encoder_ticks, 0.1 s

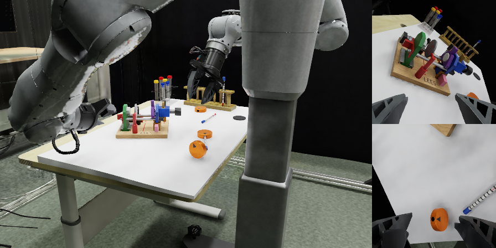R joints -121 -54 94 -129 135 43 -67, 232 -138 149, 16 54 -82, -45 -71 -55, 50. L joints 44 -52 -7 -51 -73 4 -62, 428 66 116, 8 -95 -30, -77 -25 59, 49. Camera -139 736 389, 41 -85 -32, -90 -43 0
669,1431,3122,577,3587,2532,1287,50,2547,1451,1964,1467,1220,2090,1340,49

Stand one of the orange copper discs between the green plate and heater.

722,1448,3058,597,3550,2597,1288,50,2547,1451,1964,1467,1220,2090,1340,50
